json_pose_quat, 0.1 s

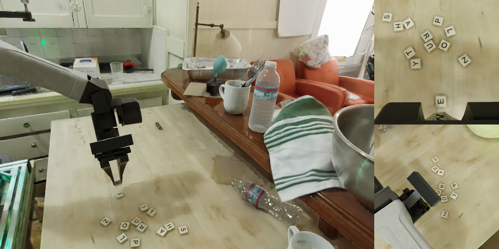R 340 -61 40, 4 -48 -88, -100 1 -5, 15. Camera 282 -590 482, 40 79 -46, 90 -44 4
{"arm": {"position": [0.340, -0.061, 0.040], "rotation": [0.159, 0.679, -0.691, 0.190], "gripper": 0.015}}

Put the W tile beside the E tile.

{"arm": {"position": [0.336, -0.056, 0.041], "rotation": [0.156, 0.680, -0.692, 0.187], "gripper": 0.008}}
